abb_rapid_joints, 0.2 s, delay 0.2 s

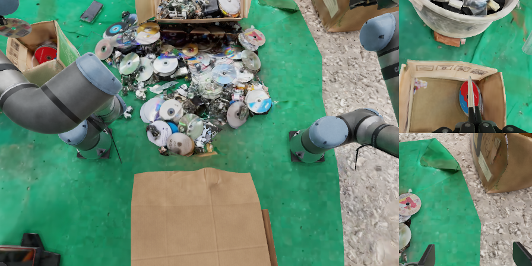R joints -73 -53 -111 -78 81 16, 370 -543 437, 48 -1 -88, -2 -100 0, 88. L joints -44 -69 -108 -75 101 -65, 349 715 373, 8 35 -93, 92 34 21, 3. Camera -300 -13 1125, 30 1 -95, 2 -100 -1
T_ROB_R: MoveAbsJ [-72.6,-53.1,-111.4,-78.1,81.2,15.8], vmax, fine, tool0;
T_ROB_R: g_MoveTo 87.5;
T_ROB_L: MoveAbsJ [-44.3,-68.7,-108.1,-74.9,100.5,-65.2], vmax, fine, tool0;
T_ROB_L: g_MoveTo 2.7;

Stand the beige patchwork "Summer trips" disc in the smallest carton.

T_ROB_R: g_MoveTo 87.6;
T_ROB_L: MoveAbsJ [-45.1,-70.1,-119.1,-62.7,100.8,-65.9], vmax, fine, tool0;
T_ROB_L: g_MoveTo 0.0;
